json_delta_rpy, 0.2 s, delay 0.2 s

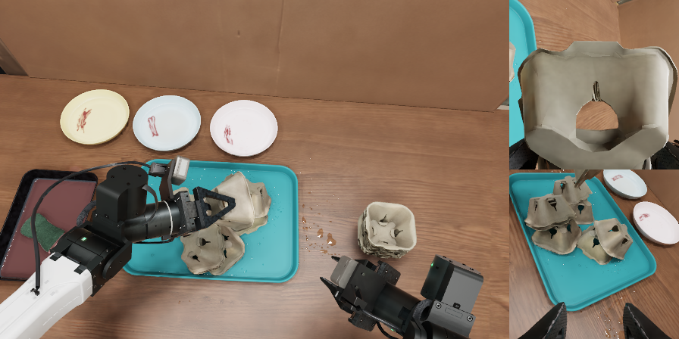R 202 -176 225, 54 66 -53, 84 -43 32, 37. L 299 24 232, 40 -83 -38, -11 -46 88, 69. Camera 51 -42 847, 47 2 -88, 7 -100 2

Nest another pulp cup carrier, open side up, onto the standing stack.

{"right": {"position": {"x": -7.8, "y": 20.3, "z": 6.1}, "rotation": {"roll": 5.9, "pitch": 1.7, "yaw": 4.2}, "grip": 0.40}, "left": {"position": {"x": -17.2, "y": 0.1, "z": 5.5}, "rotation": {"roll": -7.3, "pitch": 0.4, "yaw": -1.9}, "grip": 0.30}}
